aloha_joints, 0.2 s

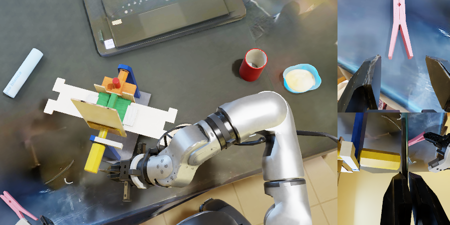R joints -102 -43 71 -24 -56 -36 41, 252 79 212, 40 59 -70, -85 52 -5, 5. L joints 8 47 12 -17 -65 40 32, 266 307 31, 70 24 -67, 33 -95 1, 49. Camera 96 35 979, 26 -15 -95, -49 -87 0
[0.134, 0.825, 0.203, -0.298, -1.142, 0.705, 0.555, 0.61, -1.782, -0.751, 1.244, -0.413, -0.983, -0.633, 0.713, 0.06]

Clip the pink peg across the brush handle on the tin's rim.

[0.048, 0.814, 0.131, -0.151, -1.063, 0.659, 0.478, 0.63, -1.783, -0.751, 1.244, -0.413, -0.983, -0.633, 0.713, 0.00]
